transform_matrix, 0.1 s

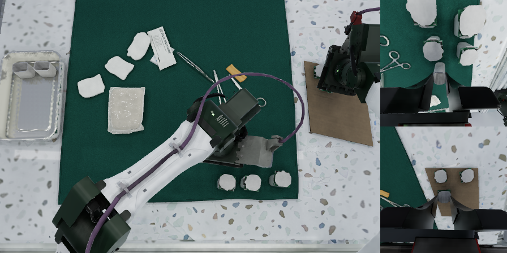R 465 -329 58, 47 -11 -88, -24 -97 0, 34. L 290 -33 57, -9 -24 -97, -98 19 4, 28. Camera 160 8 843, 24 2 -97, 0 -100 -2
right matrix: 0.850 -0.238 0.470 0.465 -0.210 -0.971 -0.112 -0.329 0.484 -0.004 -0.875 0.058; gripper: 0.034
left matrix: -0.172 -0.981 -0.086 0.290 -0.953 0.188 -0.236 -0.033 0.248 0.041 -0.968 0.057; gripper: 0.028

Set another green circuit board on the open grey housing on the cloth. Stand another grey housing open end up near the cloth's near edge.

right matrix: 0.851 -0.236 0.469 0.465 -0.209 -0.972 -0.111 -0.329 0.482 -0.003 -0.876 0.058; gripper: 0.023
left matrix: -0.171 -0.984 -0.049 0.294 -0.952 0.178 -0.248 -0.039 0.252 0.005 -0.968 0.041; gripper: 0.015
